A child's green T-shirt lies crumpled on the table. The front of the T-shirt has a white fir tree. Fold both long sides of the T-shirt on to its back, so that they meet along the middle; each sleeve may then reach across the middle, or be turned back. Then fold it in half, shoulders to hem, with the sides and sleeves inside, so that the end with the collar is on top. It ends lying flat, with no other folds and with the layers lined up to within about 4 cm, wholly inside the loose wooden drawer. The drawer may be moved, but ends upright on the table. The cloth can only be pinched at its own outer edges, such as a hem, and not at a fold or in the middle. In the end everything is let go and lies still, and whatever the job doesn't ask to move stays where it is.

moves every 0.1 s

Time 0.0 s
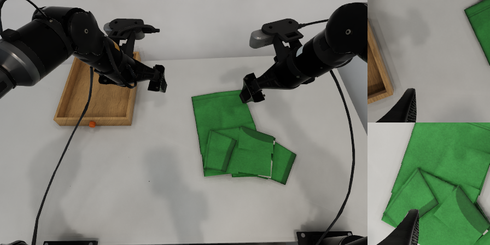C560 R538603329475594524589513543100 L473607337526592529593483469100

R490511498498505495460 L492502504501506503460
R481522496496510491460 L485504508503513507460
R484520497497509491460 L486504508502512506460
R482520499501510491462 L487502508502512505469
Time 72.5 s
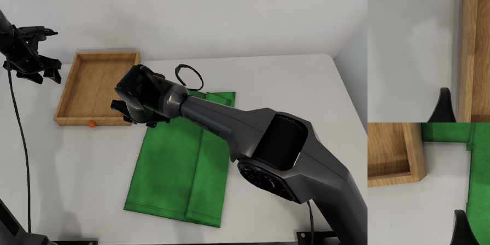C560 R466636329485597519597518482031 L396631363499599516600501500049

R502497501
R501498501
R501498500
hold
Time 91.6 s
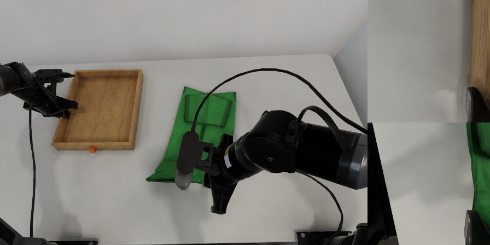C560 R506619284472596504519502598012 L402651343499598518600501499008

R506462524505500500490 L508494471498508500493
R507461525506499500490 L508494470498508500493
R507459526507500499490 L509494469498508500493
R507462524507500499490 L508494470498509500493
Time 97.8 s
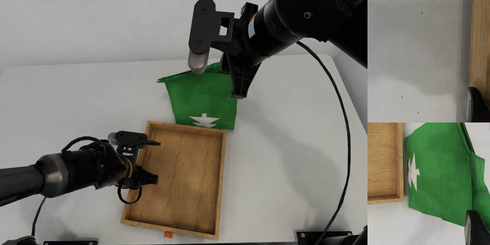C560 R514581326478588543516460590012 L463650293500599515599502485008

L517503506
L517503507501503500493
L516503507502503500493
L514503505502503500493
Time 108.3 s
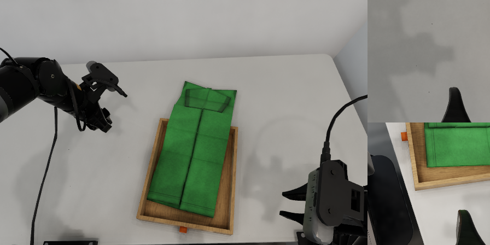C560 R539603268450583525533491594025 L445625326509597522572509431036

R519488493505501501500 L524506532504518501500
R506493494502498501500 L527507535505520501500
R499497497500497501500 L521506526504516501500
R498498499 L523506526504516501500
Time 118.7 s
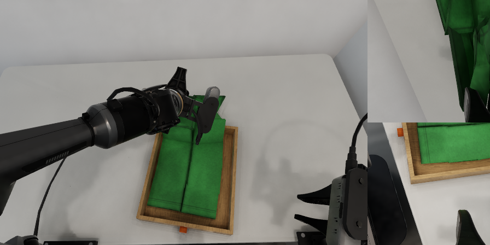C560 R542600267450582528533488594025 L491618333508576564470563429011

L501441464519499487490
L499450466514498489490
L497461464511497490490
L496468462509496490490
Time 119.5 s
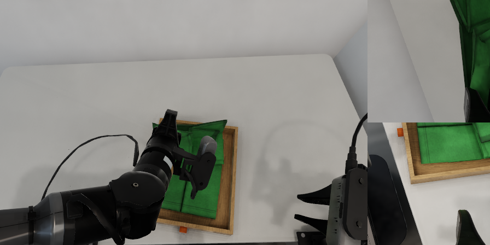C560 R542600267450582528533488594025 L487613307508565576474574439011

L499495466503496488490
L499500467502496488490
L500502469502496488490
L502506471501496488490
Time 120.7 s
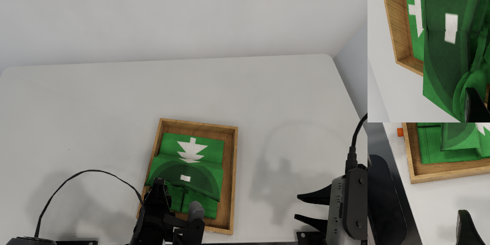C560 R542600267450582528533488594025 L481634283505568574484573434011

L508510484490497491490
L510507485491497491490
L511504486492498491490
L511502487493498491490
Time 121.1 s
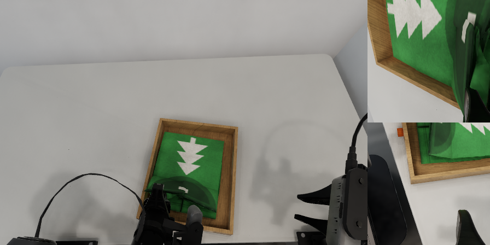C560 R542600267450582528533488594025 L480639280504572570486569429011

L511501488493498491490
L511501488493498492490
L511501488493498492490
L512499489494498492490
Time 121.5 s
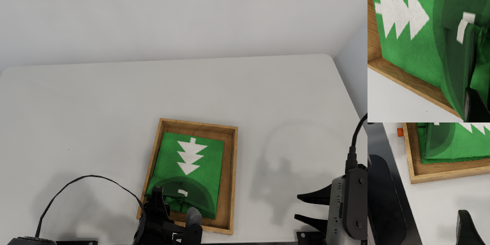C560 R542600267450582528533488594025 L480642278503574567487567427011

L512496491495498492490
L513494492496499492490
L513493493496499492490
L513493493496499492490
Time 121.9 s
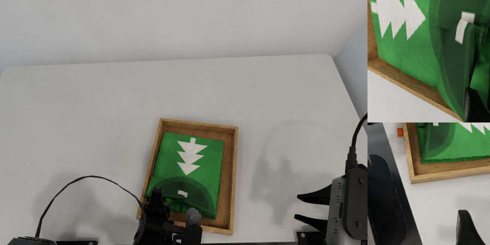C560 R542600267450582528533488594025 L480642278503575566488566426011

L513493493496499492490
L512493494497499492490
L511493496498500493490
L509495497498500495490
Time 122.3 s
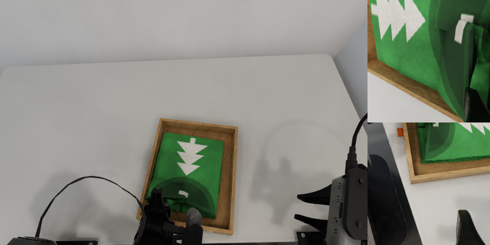C560 R542600267450582528533488594025 L481641277505576565491565425011

L509496497498500496490
L508497497498500496490
L508498497499501497490
L506499497
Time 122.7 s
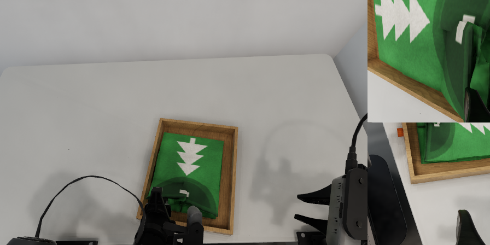C560 R542600267450582528533488594025 L481641277506576565494565425011

L504500498
L504500498
L503500498
L503500498
L503500498
L503500498
L503500498
L503500498
L503500498
L503500498
L503500498
L503500498
L503500498499501500525
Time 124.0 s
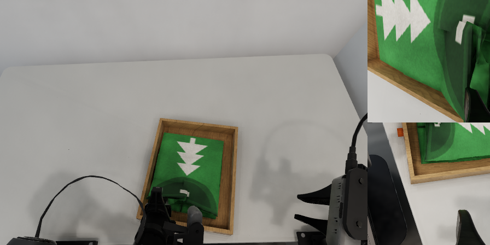C560 R542600267450582528533488594025 L482640277506576565494565425014

L503500498499501500525
L503500498499501500518
L502501498
L502501498
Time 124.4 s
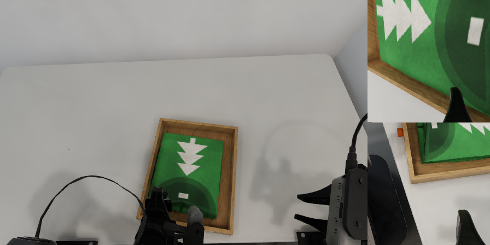C560 R542600267450582528533488594025 L482640277506575565494566425034

L502501498
L502501498
L499483500497501500500
L496465502496501500500
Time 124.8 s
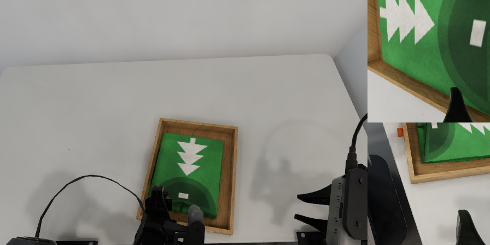C560 R542600267450582528533488594025 L483637277508576564495565424034

L485455509491501502500
L471457515488501505500
L459461520485500508500
L450466524484498511500
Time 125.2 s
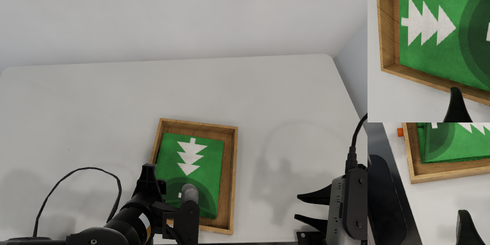C560 R542600267450582528533488594025 L481620280516584552493553416034

L445470525482497513500
L443474523480498513500
L456488512484498511500
L470502500489499509500
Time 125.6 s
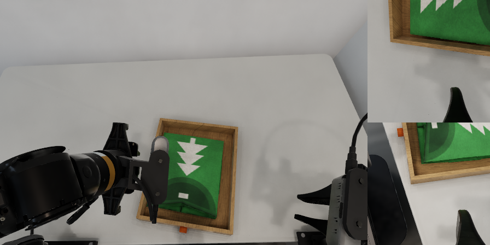C560 R542600267450582528533488594025 L470608289511591540491541409034

L480510494492498508500
L482511495494497507500
L483511495494496507500
L483512495495496507500
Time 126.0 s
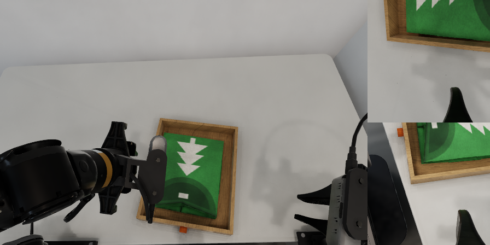C560 R542600267450582528533488594025 L469608288509592538490539408034

L486510495495497506500
L490509496497498504500
L494507497498499503500
L497505499
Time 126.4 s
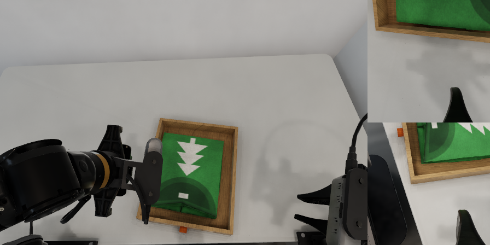C560 R542600267450582528533488594025 L466610287505593535490536407034

L499502500
hold
hold
hold
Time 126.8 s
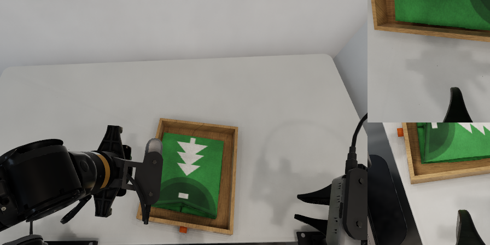C560 R542600267450582528533488594025 L466611287504594535490535407034

hold
hold
hold
hold
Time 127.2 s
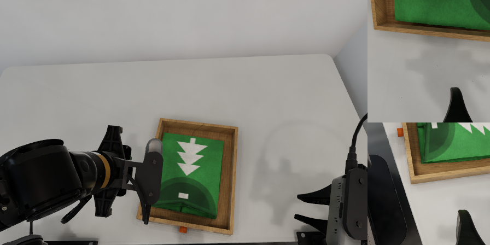C560 R542600267450582528533488594025 L466611287504594535490535407034

hold
hold
hold
hold
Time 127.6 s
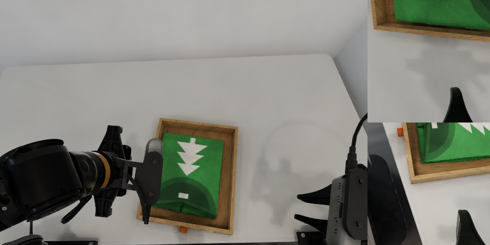C560 R542600267450582528533488594025 L466611287504594535491535407034

done
